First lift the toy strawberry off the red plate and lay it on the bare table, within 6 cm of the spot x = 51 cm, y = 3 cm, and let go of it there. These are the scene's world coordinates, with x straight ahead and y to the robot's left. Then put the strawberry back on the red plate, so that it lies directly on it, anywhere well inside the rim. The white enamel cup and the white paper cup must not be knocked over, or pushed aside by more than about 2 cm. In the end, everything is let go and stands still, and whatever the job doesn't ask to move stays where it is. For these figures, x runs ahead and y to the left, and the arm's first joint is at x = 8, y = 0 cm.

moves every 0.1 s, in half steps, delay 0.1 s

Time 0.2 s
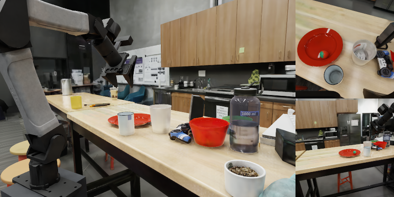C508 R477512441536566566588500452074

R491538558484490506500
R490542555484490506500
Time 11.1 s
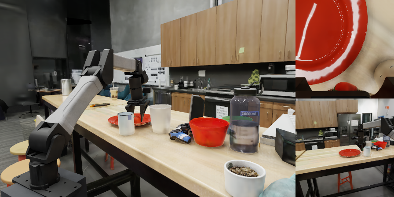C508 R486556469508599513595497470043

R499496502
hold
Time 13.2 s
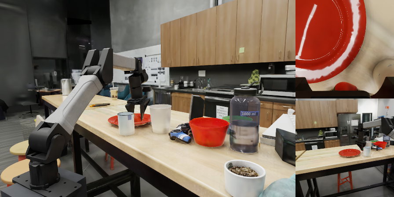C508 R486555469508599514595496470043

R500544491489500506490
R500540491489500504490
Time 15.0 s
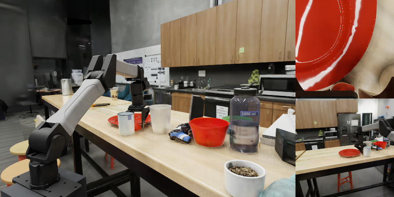C508 R486563468505600507595497470055

R500496500
hold
R500496500
R500496500
R500496500
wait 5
R500496500
R499496502
R499496502
R499496502
R501496503
R501496503
R501496503
R501496503
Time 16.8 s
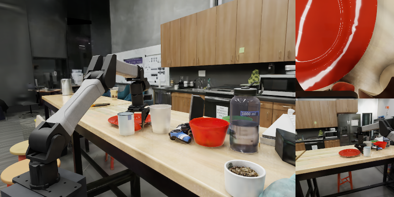C508 R486564467505600506595497470055

R501496503
R501496503
R501496503
R501496503
R502480505505500498500
R503464508509500495500
R504440511514500493505
R505416513519500491505
R506412511520500490505
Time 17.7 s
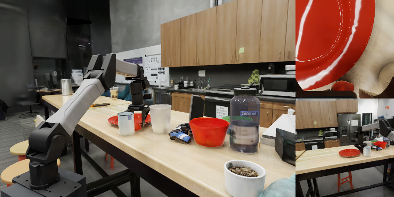C508 R486561467506600508595497470059

R504422511518500491500
R502450505511500494500
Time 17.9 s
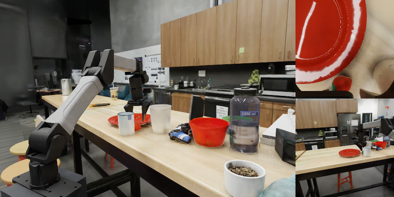C508 R486555468508599513595496470060

R500476504505500498500
R499492502
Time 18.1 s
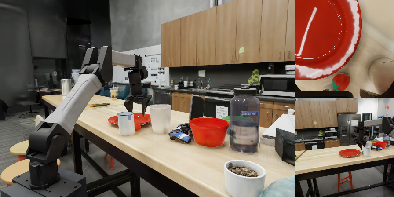C508 R487551469510598516595496470060

R499494502
R499496502
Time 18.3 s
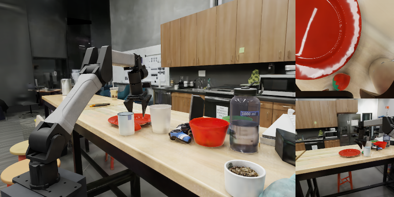C508 R487550469510598517595496470060

hold
hold
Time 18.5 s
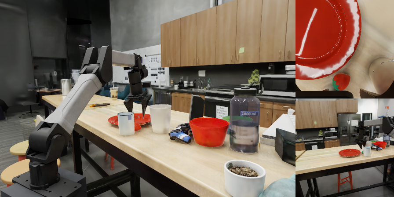C508 R487550469510598517595496470060

hold
hold
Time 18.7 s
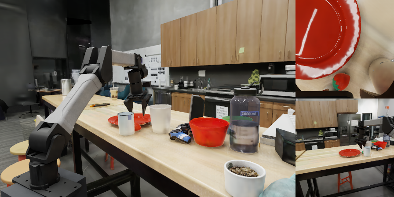C508 R487550469510598517595495470060

hold
R498508499
R496514498496500503500
R494526499494500504500
R492536498493500506500
R490548498490500507500
R491560496487500509500
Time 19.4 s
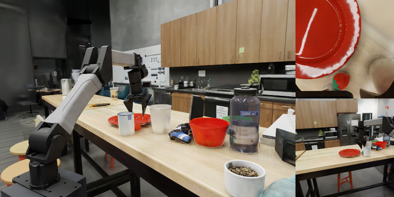C508 R487550469510598516595496470060

R490568493485500508500
R491568491484500510500
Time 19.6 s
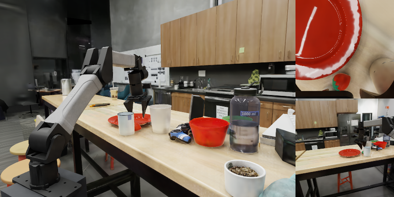C508 R487553469509599514595496470060

R490558493487500509500
R491550491488500507500
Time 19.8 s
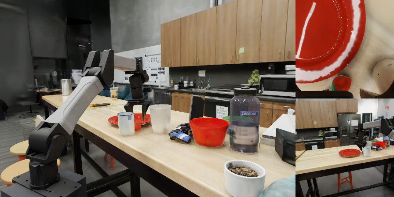C508 R486556468507599511595496470060

R489544495490500507500
R491536496492500507500
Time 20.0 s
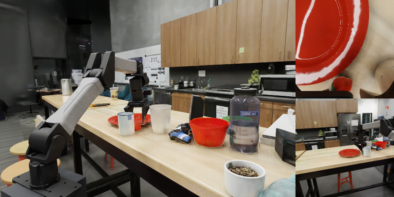C508 R486559468506599509595497470060

R493532497493500506500
R493532497493500506500
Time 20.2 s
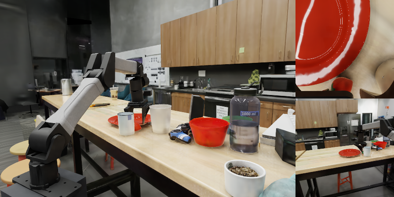C508 R486559468506599509595497470060

R492530498495500506500
R494526499496500505500
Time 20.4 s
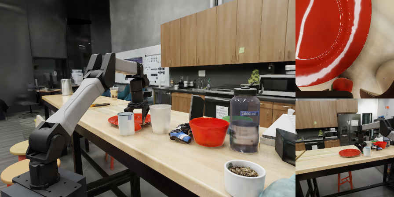C508 R486560467506600508595497470060

R494524499496500505493
R494524499496500505493
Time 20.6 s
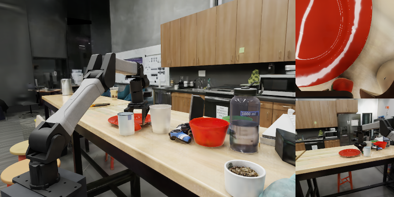C508 R486560467505600508595497470059

R494524499496500505487
R494522499496500505487
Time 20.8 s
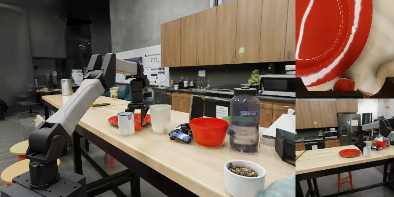C508 R486561467505600507595497470050

R496514500498500504487
R496510498499502502488
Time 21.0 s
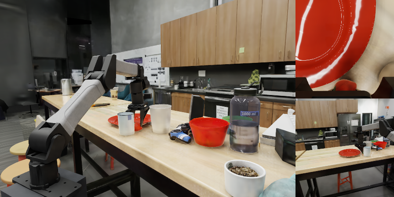C508 R485562467504600506595498470042

R498510499499502502493
R496510498499500502493
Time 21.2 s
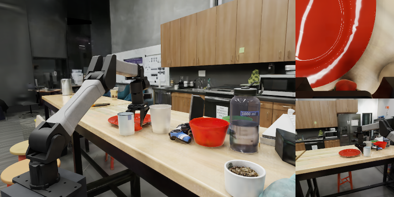C508 R485562467504600506595498470041

R499492502503500499493
R500476504506500496490
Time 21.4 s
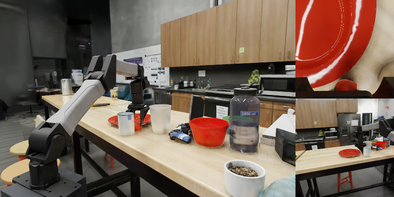C508 R485562467504600506595498470040

R502454505511502494490
R503432508517502492490
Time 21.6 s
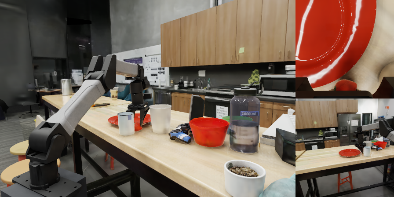C508 R485562467504600507595498470040

R505422509519502491490
R506412511520500490490
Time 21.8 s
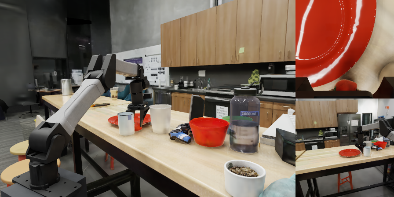C508 R485561467504600507595498470040

R506420511519500491490
R507436510515500492490
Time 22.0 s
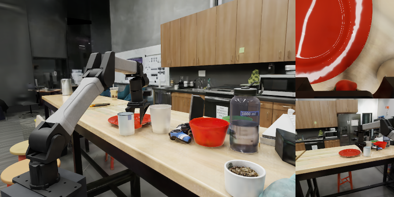C508 R485558467505599510595498470040

R506448507512500493490
R506450507512500493490
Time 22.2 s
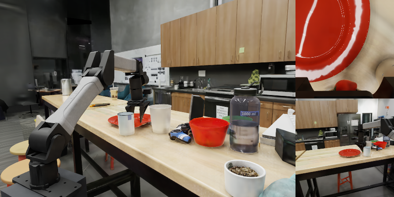C508 R485557468505599511595498470040

R506452507512502493490
R506452507511502494490
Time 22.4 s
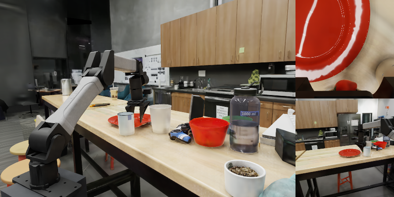C508 R485557468505599511595498470040

R506456507510500493490
R505470504507500494490
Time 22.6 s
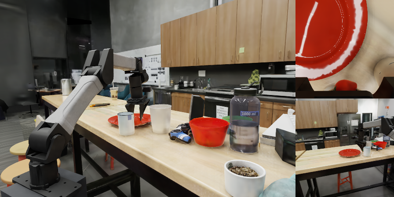C508 R485554468506599513595498470040

R503484504
R502496501
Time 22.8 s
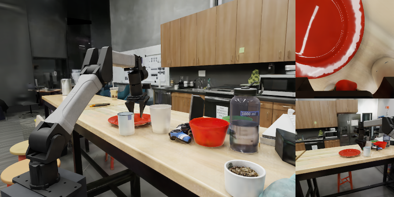C508 R486551469508598516595498470040

hold
hold
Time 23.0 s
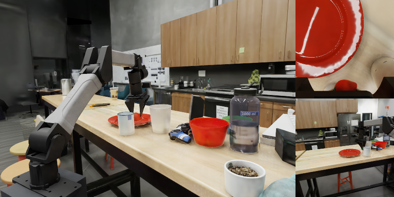C508 R486550469508598516595497470040

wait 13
R497504516504500500490
R494504532510500498490
R487506556518500495490
R481510573523500493490
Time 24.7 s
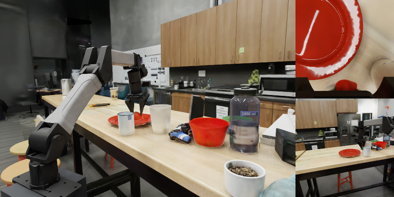C508 R486549471510598519595497470040

R477514586527500495490
R477518593529500496490
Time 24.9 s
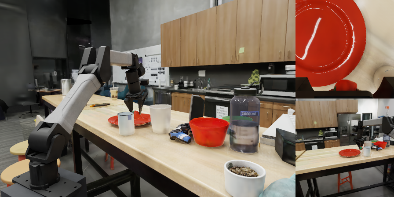C508 R484549477511596526595497470040

R484520572521502497490
R485524570521502499490
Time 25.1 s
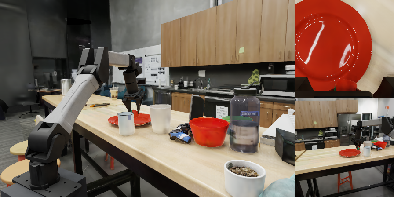C508 R481549483513594532596497471040

R484524568521502499490
R486520558518502500490
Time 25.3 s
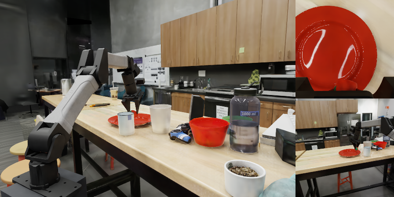C508 R480551488514592537595498470040

R485528550513500500490
R487536538508500502490
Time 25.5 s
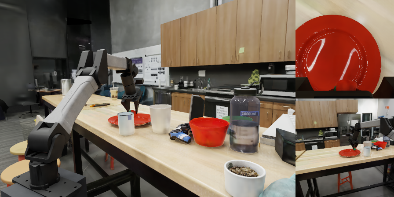C508 R479551493515590542595498470040

R487542532
R492536518
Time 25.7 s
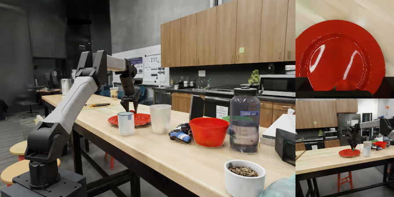C508 R478552496515589544595499470040

R494534513
R496526509
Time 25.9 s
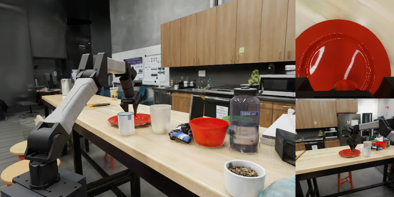C508 R477555497514589544595499470040

R498526508
R497528507
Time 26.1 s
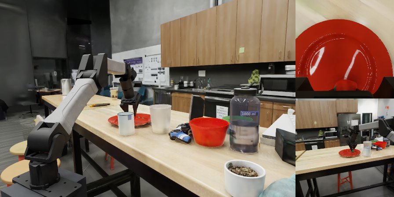C508 R477556498514588544595499470040

R495536502496500503490
R495542497494500504490
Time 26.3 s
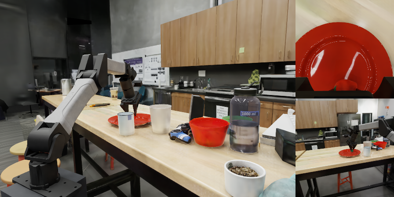C508 R477555499515588546595499470040

R494544493491500505490
R493542490491500505490
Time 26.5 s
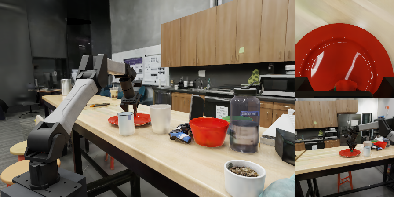C508 R477556499515587546595500470040

R493538490491500505490
R495532491492500503535
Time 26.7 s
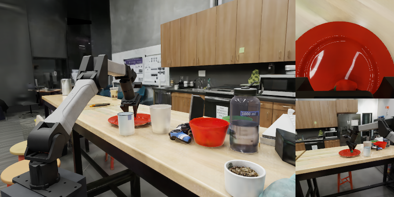C508 R477557499515588545595500470040

R495530491492500503535
R495528491494500504527
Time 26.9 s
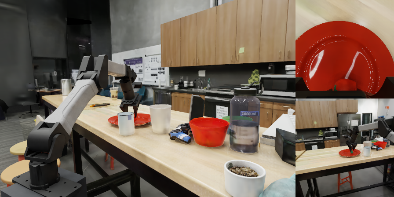C508 R477558499515588545595500470058

R495526491494500504505
R495522491494500504500
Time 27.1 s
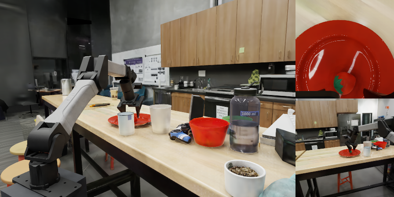C508 R477558499515588545595500470075

R495524491494500504500
R495522491494500504500
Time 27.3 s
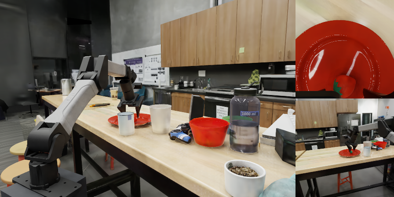C508 R477558499515588545595500470074

R495520491494500504500
R497516492
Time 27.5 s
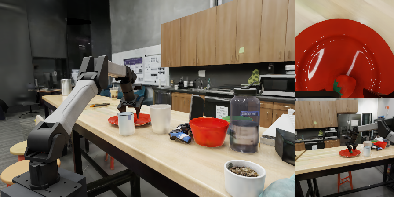C508 R477560499514589544595500470074

R499508493
R498504495
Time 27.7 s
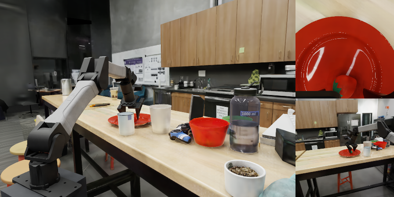C508 R477561499514589543595500470074

R500500496
hold
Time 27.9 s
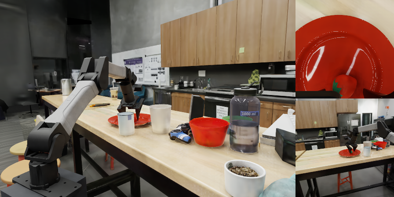C508 R476561498514589543595500470074

hold
hold
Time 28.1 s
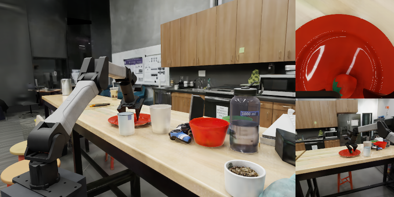C508 R476561498514590542595500470074

hold
R499480497505500498500
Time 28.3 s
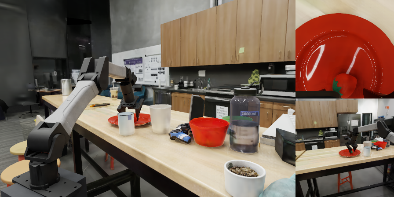C508 R476561498513590542595500470074

R499464493508500497500
R495432482513500495500
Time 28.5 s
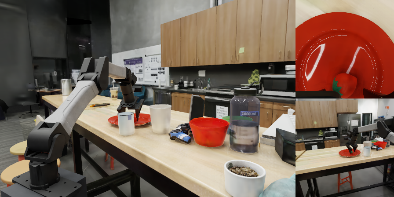C508 R476563497513591540595500470074

R494382484524500491500
R492348474532500488500
